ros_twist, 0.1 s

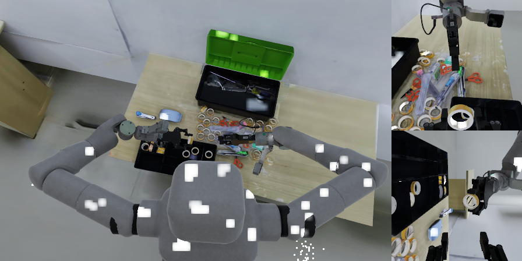R 322 -69 159, 1 98 -19, 3 19 98, 45. L 321 75 161, -3 -94 -35, -100 4 -2, 38. Camera -9 24 1211, 33 2 -94, 1 -100 -2

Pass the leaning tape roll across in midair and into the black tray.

right_twist: {linear: {x: -0.003, y: -0.069, z: -0.022}, angular: {x: -0.47, y: 0.05, z: -0.06}}
right_gripper: {position: 0.046}
left_twist: {linear: {x: -0.035, y: 0.111, z: -0.037}, angular: {x: 0.72, y: -0.10, z: -0.10}}
left_gripper: {position: 0.022}
